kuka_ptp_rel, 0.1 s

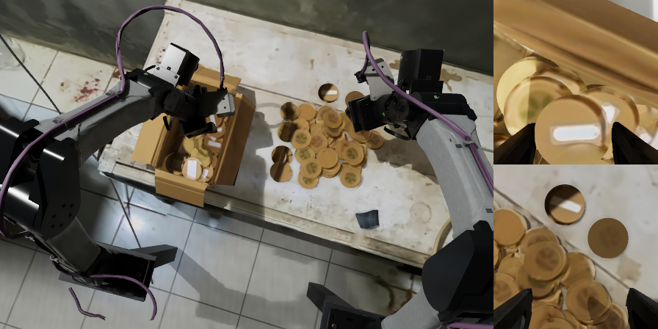R joints 11 121 96 -42 -10 -20, 483 -185 104, 36 25 -90, 55 -83 -1, 65. L joints -13 114 74 -34 20 51, 391 159 50, 17 -39 -90, -92 -39 0, 54. Camera 148 3 787, 20 6 -98, 24 -97 -1

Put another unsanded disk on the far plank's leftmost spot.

R: GRIP(65.0)
L: PTP_REL {A1 0.00, A2 -1.08, A3 2.09, A4 -3.55, A5 -0.01, A6 0.00}
L: GRIP(49.1)
